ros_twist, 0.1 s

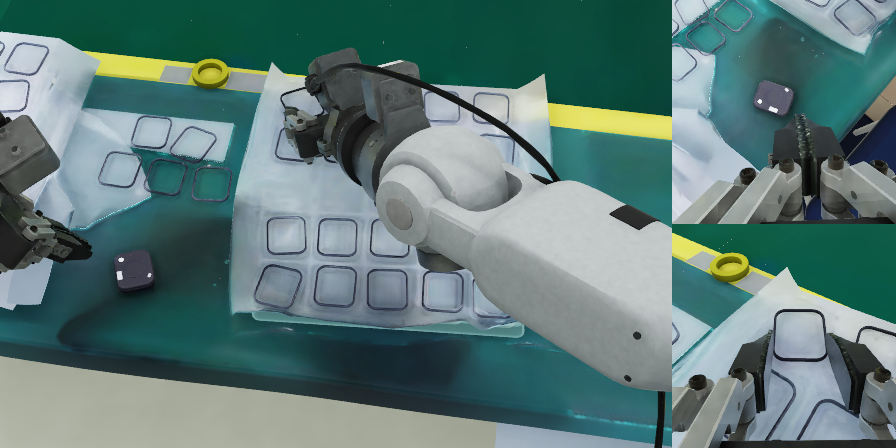R 865 -38 9, 83 19 -53, 22 -98 0, 37. L 671 182 84, 24 -49 -84, -90 -44 1, 0. Camera 105 85 797, 61 -12 -78, -20 -98 0

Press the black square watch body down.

right_twist: {linear: {x: -0.001, y: 0.000, z: 0.014}, angular: {x: 0.00, y: 0.00, z: 0.00}}
right_gripper: {position: 0.051}
left_twist: {linear: {x: 0.000, y: -0.003, z: 0.001}, angular: {x: 0.00, y: 0.00, z: 0.00}}
left_gripper: {position: 0.000}
